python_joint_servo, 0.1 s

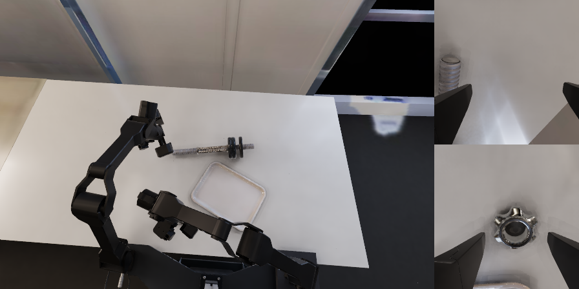R joints 70 138 114 -67 0 -77, 156 127 38, 0 -3 -100, 54 84 -2, 60. L joints -7 115 87 -35 7 -122, 479 225 93, 43 -17 -89, 84 42 33, 86. Camera 58 -8 914, 43 2 -90, 7 -100 1
right.servo_j([1.227, 2.415, 1.987, -1.171, 0.009, -1.341])
right.gripper.move(0.060)
left.servo_j([-0.122, 2.002, 1.514, -0.608, 0.116, -2.123])
left.gripper.move(0.086)

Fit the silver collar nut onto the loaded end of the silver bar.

right.servo_j([1.227, 2.424, 1.984, -1.165, 0.007, -1.335])
right.gripper.move(0.062)
